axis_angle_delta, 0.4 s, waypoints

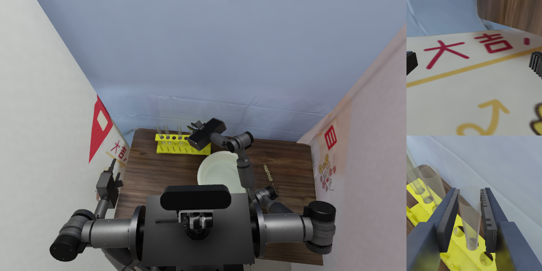R 496 29 223, 63 54 -56, 65 -76 0, 17. L 328 394 128, 93 -2 -38, -38 4 -93, 92. Camera -85 -18 1237, 46 -1 -89, -3 -100 -1

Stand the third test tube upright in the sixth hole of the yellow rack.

right position: 0.0 0.0 0.0; rotation: -0.31 -0.02 -0.95 0.4; gripper: 3.3
left position: 0.0 0.0 0.0; rotation: 0.61 0.77 0.19 0.2
